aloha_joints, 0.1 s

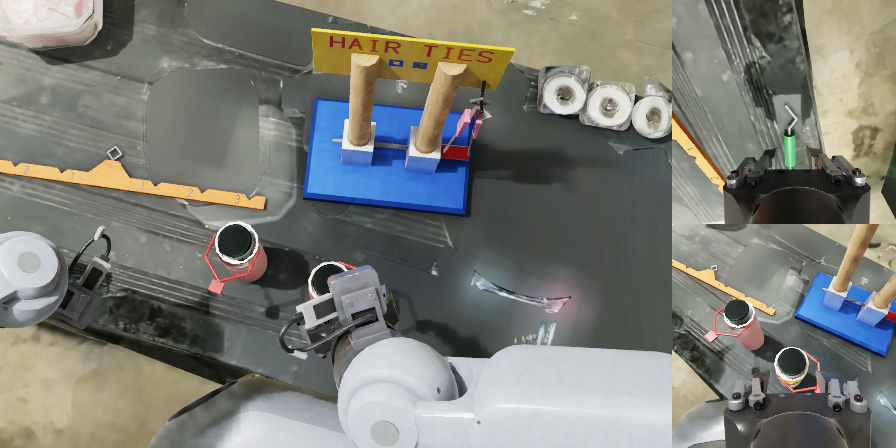R joints -2 56 -84 120 100 -13 59, 287 7 203, 36 25 -90, 57 -82 0, 58. L joints 71 -37 10 -96 62 30 62, 230 432 52, 7 39 -92, -98 22 2, 36. Camera 165 -23 1134, 21 6 -98, 26 -97 0
[1.231, -0.651, 0.167, -1.670, 1.091, 0.532, 1.080, 0.40, -0.043, 0.986, -1.471, 2.096, 1.754, -0.225, 1.027, 0.65]

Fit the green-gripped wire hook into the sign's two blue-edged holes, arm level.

[1.247, -0.671, 0.129, -1.649, 1.103, 0.496, 1.070, 0.35, -0.043, 0.986, -1.471, 2.096, 1.754, -0.225, 1.027, 0.65]
